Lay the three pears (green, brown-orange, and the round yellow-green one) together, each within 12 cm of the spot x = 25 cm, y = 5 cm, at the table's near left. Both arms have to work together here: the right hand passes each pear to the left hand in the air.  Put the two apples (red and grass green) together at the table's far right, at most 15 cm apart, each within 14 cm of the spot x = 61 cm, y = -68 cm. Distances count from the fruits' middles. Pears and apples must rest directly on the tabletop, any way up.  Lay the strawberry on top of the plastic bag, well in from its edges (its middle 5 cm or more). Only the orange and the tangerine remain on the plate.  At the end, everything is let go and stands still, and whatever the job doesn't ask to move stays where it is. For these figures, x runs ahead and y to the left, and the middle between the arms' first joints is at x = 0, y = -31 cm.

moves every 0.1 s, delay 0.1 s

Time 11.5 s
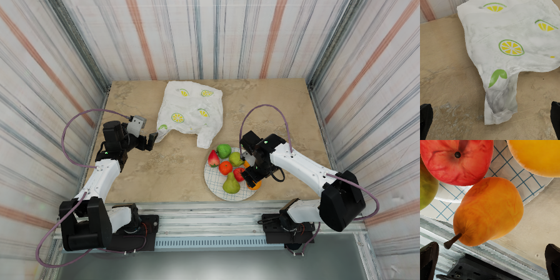C560 R544721333503600498582499558089 L431702379536553577590502456095

R494544508
R495530507502500502500
R496520506502500502500
R497513504
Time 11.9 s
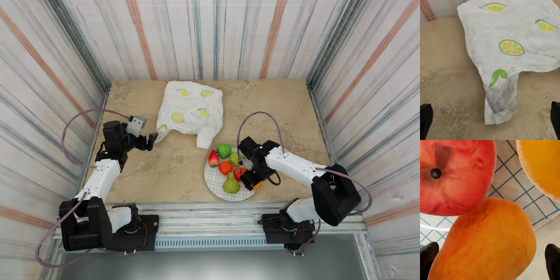C560 R543731334502600499581499559089 L431702380536553577590502457095

R500512501
R501512499
R502512498
R502510498
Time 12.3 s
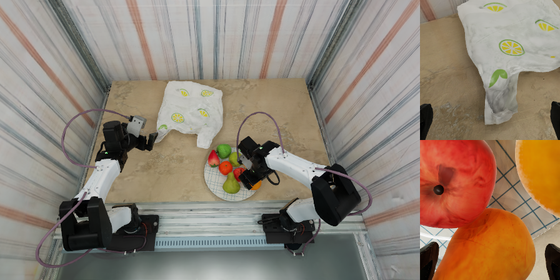C560 R542732335501600501581499559089 L431702380536553577590502457095

R501506499
R500502500500501500463
R500501500500501500463
R500501499500501500482
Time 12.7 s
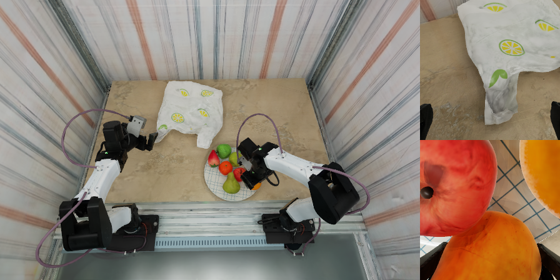C560 R542734335501600501581499559068 L431702380536553577590502457095

R501501499500501500489
R501500499499501500489
R501500499499500500489
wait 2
R500490498
R500479498
R497456499499501501490
R493433502500502503490
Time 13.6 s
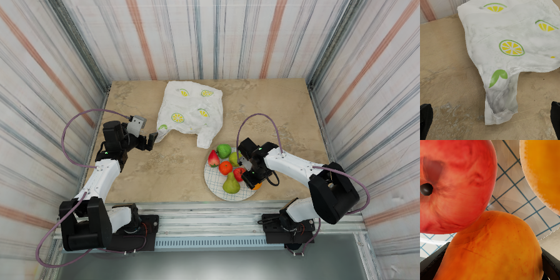C560 R543733335502600499581499559064 L431702380536553577590502457095

R476430508500508514490 L504498495501504499500
R464438507496514522490 L508497491502507497500
R453457505490517528490 L518493481503516494500
R445466508487519531490 L527492471503524490500
